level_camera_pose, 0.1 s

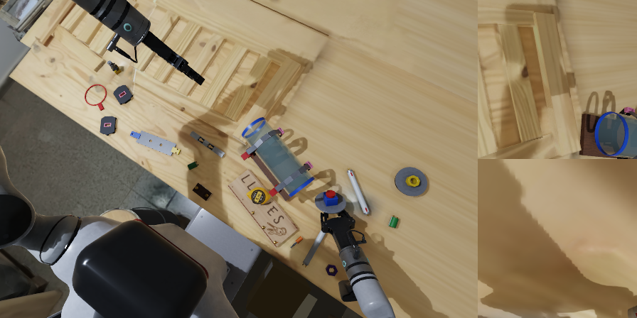R 192 741 -5, -11 67 73, -99 0 -15, 28. L -157 499 302, 51 84 -18, 60 -50 -63, 41. Camera 763, -10 97 20, 99 10 0
R548685249489567573401500485028 L461625325551584482560450437041

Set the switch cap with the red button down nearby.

R548685249489567573401500485000 L461625325551584482560450437040
